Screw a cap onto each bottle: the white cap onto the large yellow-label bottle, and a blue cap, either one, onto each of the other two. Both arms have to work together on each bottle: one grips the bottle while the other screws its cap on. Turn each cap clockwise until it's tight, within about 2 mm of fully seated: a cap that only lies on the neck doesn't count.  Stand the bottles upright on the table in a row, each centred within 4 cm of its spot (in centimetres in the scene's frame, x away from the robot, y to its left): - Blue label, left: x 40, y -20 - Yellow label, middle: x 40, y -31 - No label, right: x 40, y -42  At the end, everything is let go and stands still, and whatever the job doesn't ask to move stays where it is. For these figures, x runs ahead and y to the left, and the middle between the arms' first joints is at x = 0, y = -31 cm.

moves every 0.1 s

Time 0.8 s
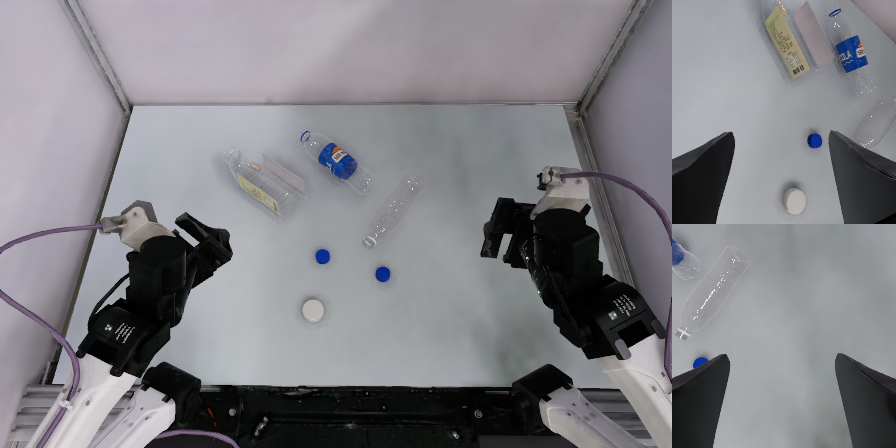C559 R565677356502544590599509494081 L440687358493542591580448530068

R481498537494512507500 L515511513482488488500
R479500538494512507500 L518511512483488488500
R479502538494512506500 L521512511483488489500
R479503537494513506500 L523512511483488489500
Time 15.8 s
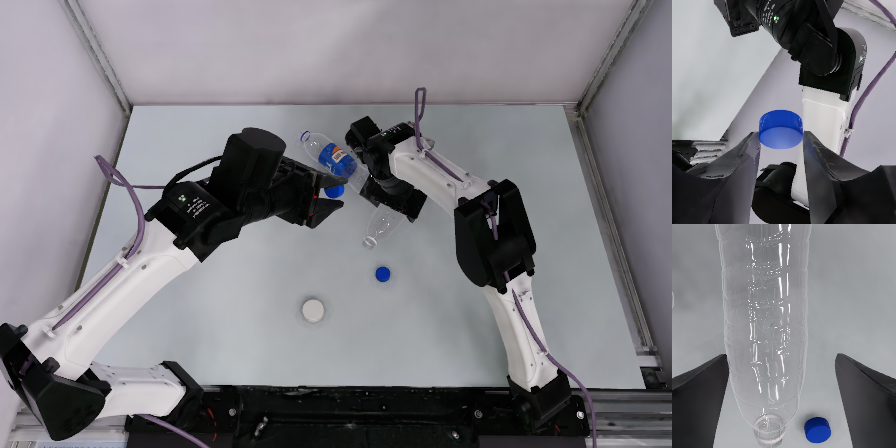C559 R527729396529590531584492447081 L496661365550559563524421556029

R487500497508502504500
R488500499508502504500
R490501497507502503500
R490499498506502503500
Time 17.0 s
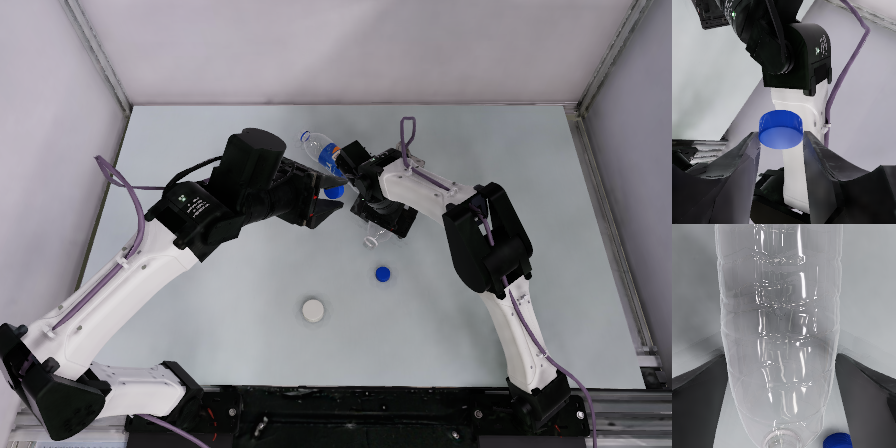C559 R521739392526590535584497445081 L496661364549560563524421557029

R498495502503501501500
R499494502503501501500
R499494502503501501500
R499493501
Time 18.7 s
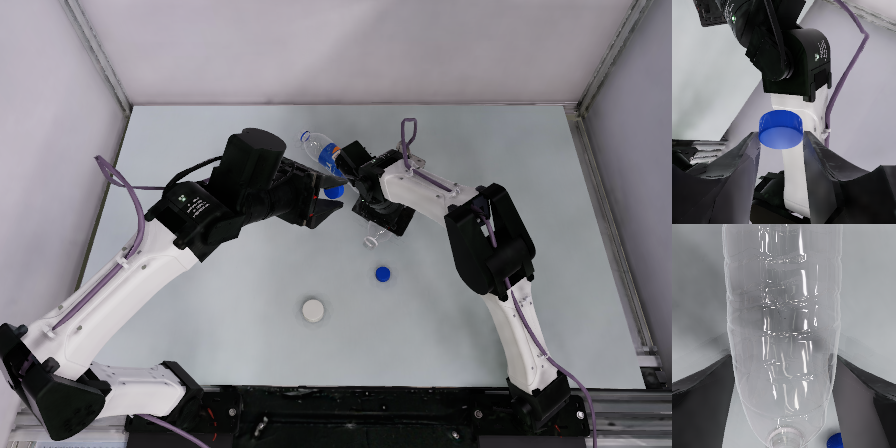C559 R521737393526589538583499445061 L496661364549560563524421557029

R500500500500500500460
R500500500499500500460
R500500500500500500460
R500500500500500500460
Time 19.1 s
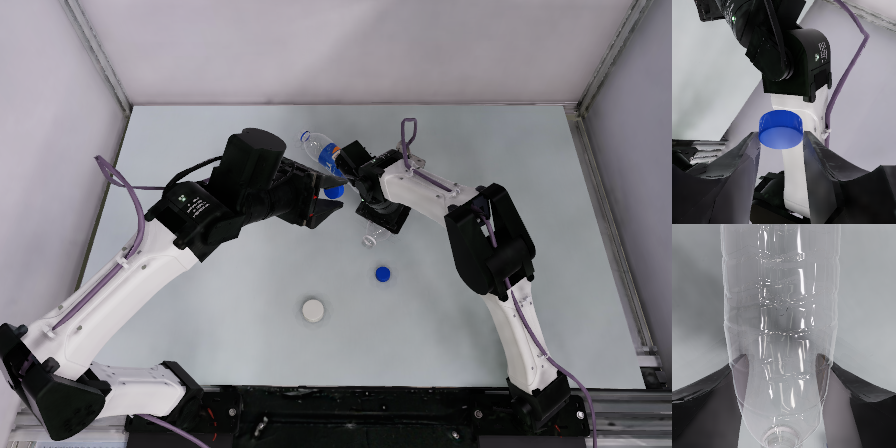C559 R521737393526589538583499445052 L496661364549560563524421557029

R500492500 L502501499500501500490
R500484500 L504502498499502501490
R500469500 L508504495499503501490
R499455502 L512506493498504502490
R499460502 L511505493499504502490
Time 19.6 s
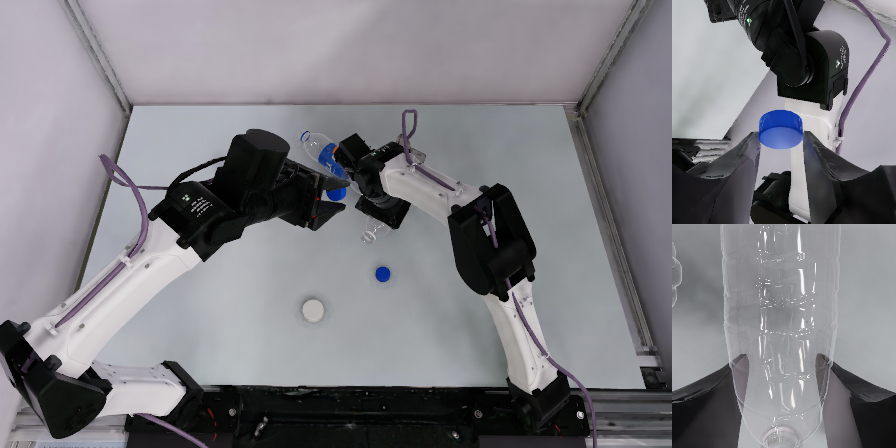C559 R520731394525589538583500445052 L498662364550561562525422557029

R502460497499501502490 L513505492498505502490
R507465491496503503490 L514504491498505502490
R510468486493504506490 L519505489498506503490
R511467483492506511490 L522505487498507503490
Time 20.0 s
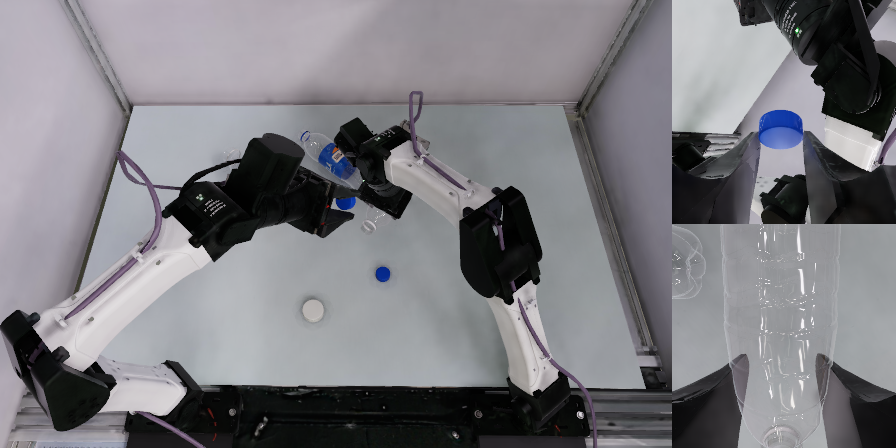C559 R520721392524590537583501444052 L502665361551564557530424558029

R514468480490508515490 L523505488498507503490
R516470479489509517490 L522506489498507503490
R516477476487510519490 L523507490498507503490
R514485471485510520490 L524508489498507503490
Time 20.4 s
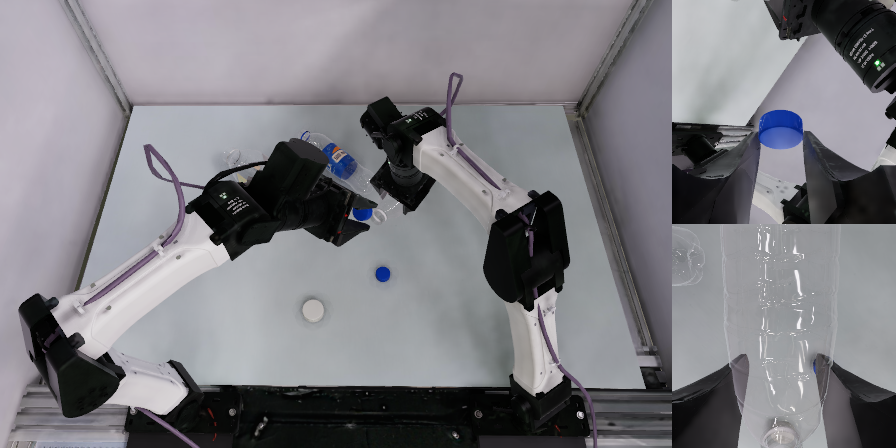C559 R525710389513594531576510436052 L508669358552568552537427558029

R514491467483510521490 L524509490498507503490
R513493466482510523490 L524509491498507503490
R512493466483511524490 L524509494498506503490
R511492466483511525490 L524510495499506502490
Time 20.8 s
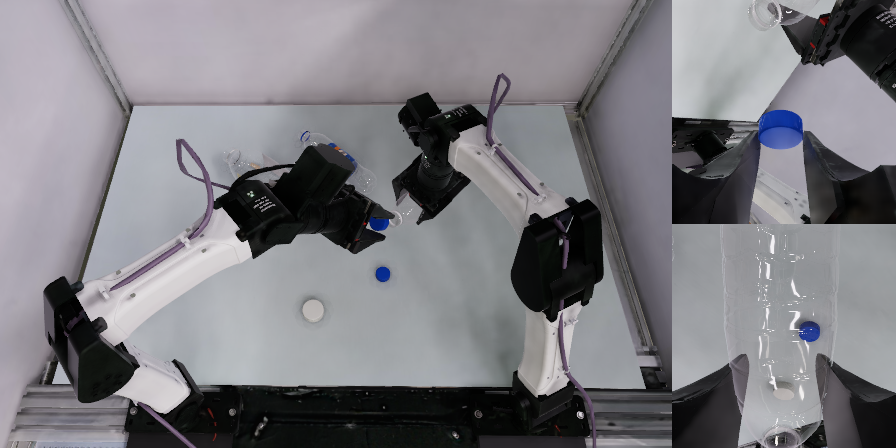C559 R531706381498598518566515427052 L515674357552572547543431558029

R504495474487508519490 L518506495500505501490
R501495477488507519490 L515505497500504500490
R500497479488506518490 L515502500501503499490
R502499478488506517490 L517503502501503499490
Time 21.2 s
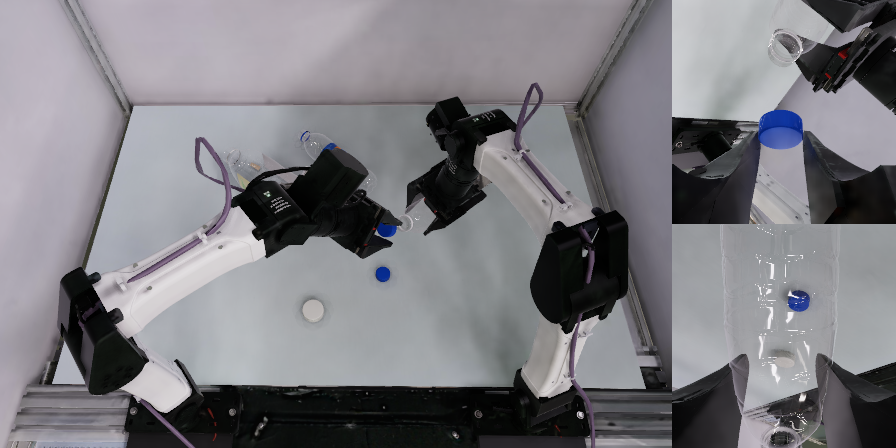C559 R534704374485598510558517420052 L518678356550574544546434559029

R502498485491505514490 L516501501501503498490
R500497487493504513490 L515498502502503497490
R497497488493503512490 L513495502503503497490
R499498488492504512490 L514495503503503496490
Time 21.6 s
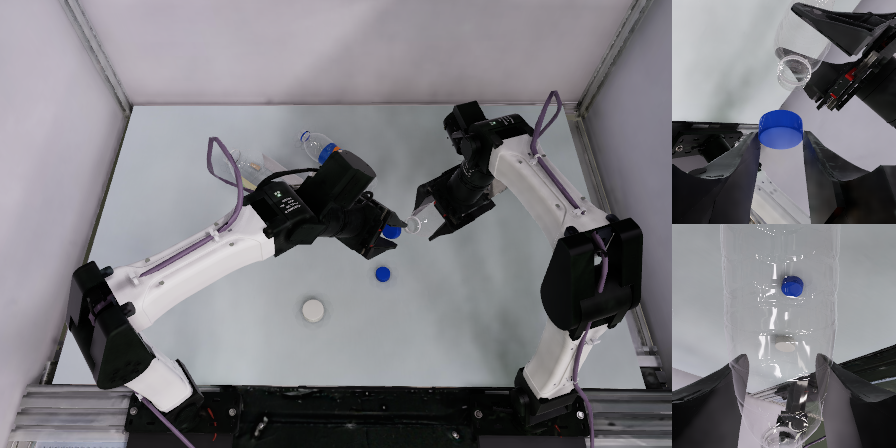C559 R536703371477597506553518417052 L520680357550575544547434559029

R500498489493504512490 L514499503502503497490
R501498488493504512490 L514500503502503497490
R500498488493504511490 L513500503502503498490
R498498491494503510490 L511498501502503498490
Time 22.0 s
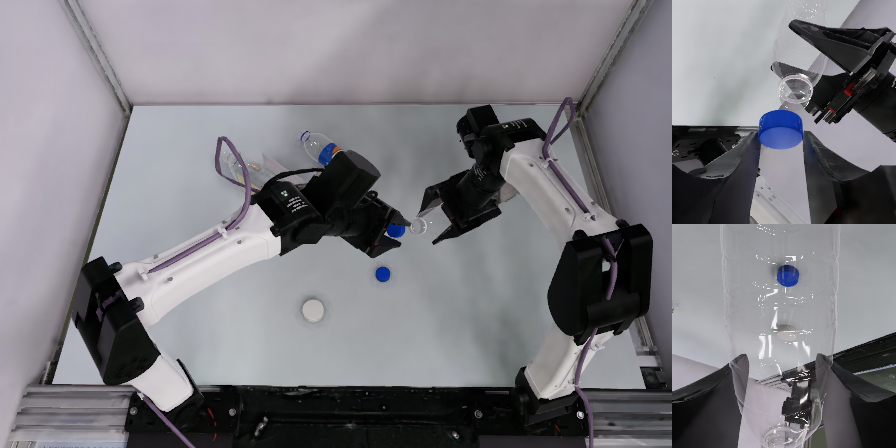C559 R537702369471596504548518414052 L522682358550574544546434559029

R497499494495502508490 L509497500502503498490
R496501495495501507490 L508495499502503498490
R496501496496501506490 L508494499502503497490
R497501496496501505490 L508494498502503498490
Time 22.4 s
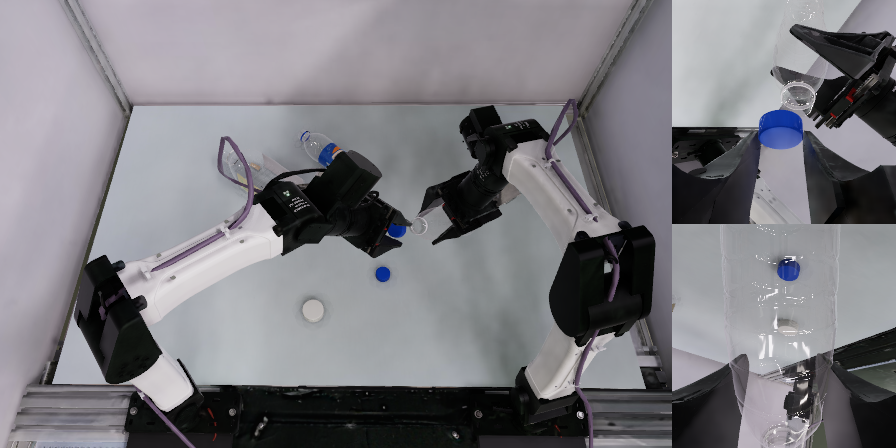C559 R537701368469595503547519414052 L522682359551574544546434559029

R498502496496501505490 L507495498502503498490
R498501497497501504490 L507495498502502498490
R498501498498500503490 L506496498
R498500499 L504497499
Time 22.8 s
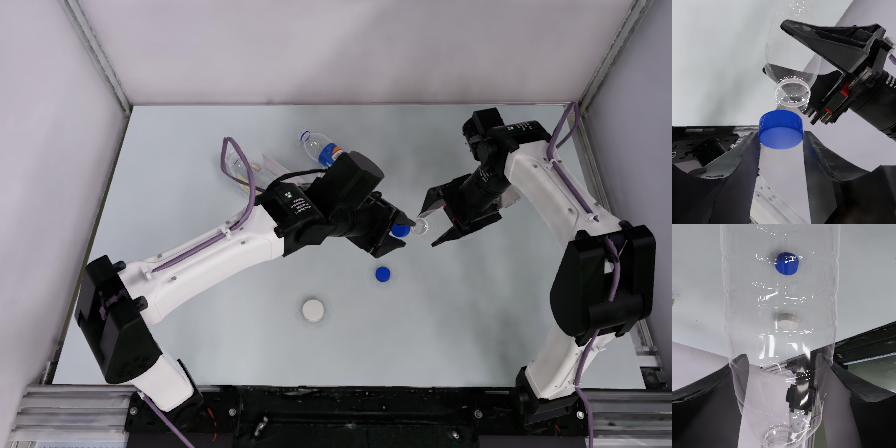C559 R537701368465594501546518413052 L524681358552573545546432557029

L502498500
hold
hold
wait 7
L506500501
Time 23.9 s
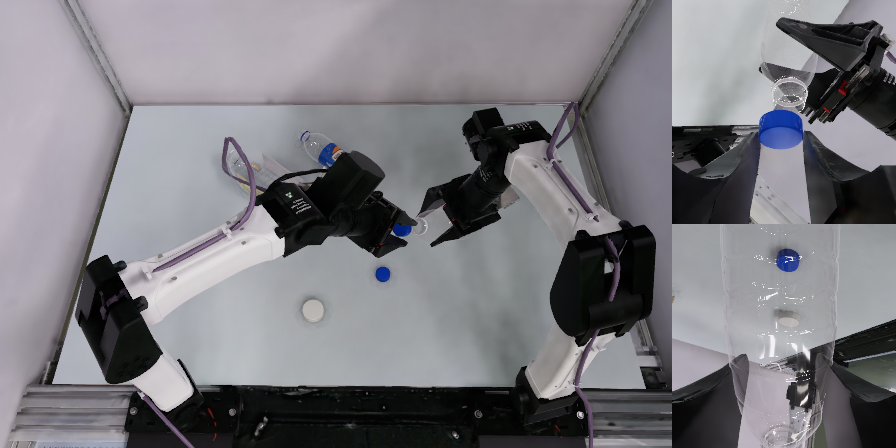C559 R536701367464593501546518413052 L524681358553572545546431556029

L512500502
L515503504
L513508504
L508511504
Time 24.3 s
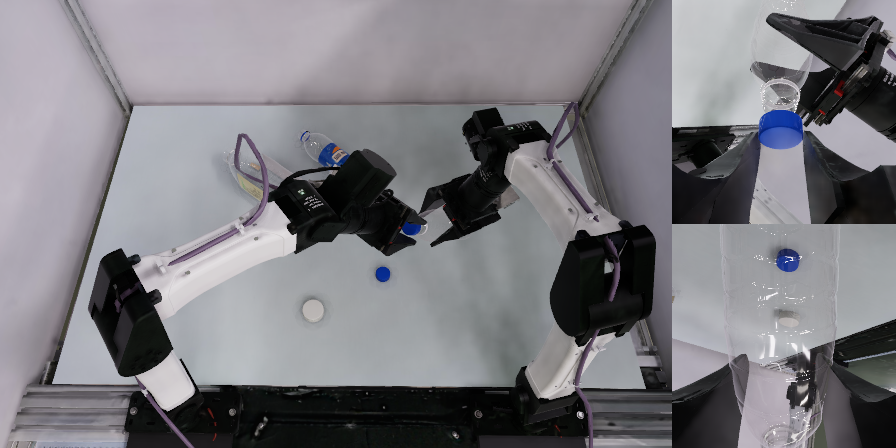C559 R536701367464593501546518413052 L528682359553573544547432556029

L507509506
L507506506
L507506506
L505505505
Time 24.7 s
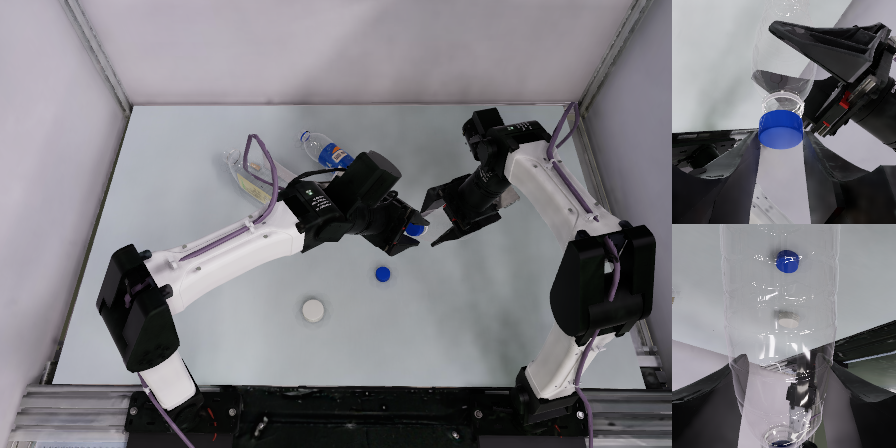C559 R537701368465594501546518413052 L530684360553573544547432556029

L505504505
L505506505
L506506506
L505504505506507505490
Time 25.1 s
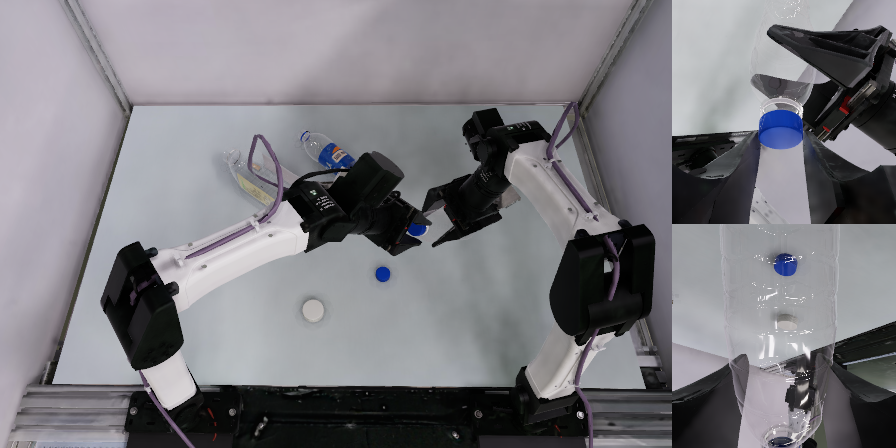C559 R537702368466594501546517413052 L531686361553573544548432556029

R498499500 L504503504513515510490
R497498500 L503502503519522515490
R496498499 L501502503522526517490
R495498499 L500502502523529518490
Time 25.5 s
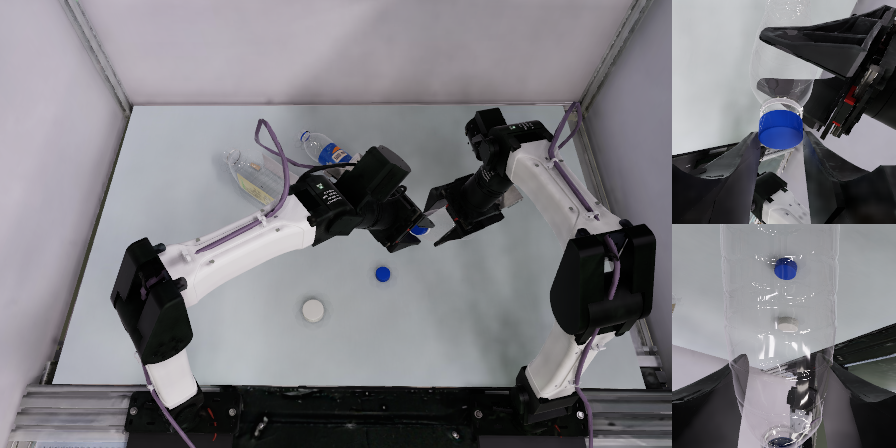C559 R538702368466594501545517413052 L532686362553573544565432535029

R495498499 L500502502524530519490
R496498499 L501502502519522514490
R496498498 L501502501513514509490
R496498498 L501502501507507504490
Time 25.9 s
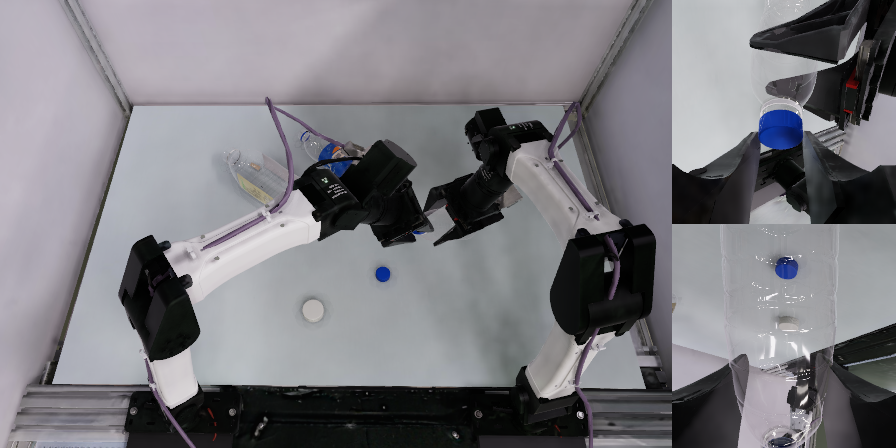C559 R538702368466594501545518413052 L532686362553573544577437511029

R497498499 L501502502504503502490
R497498499 L501502502503501501490
R497499499 L502502502
R498498499 L502502502
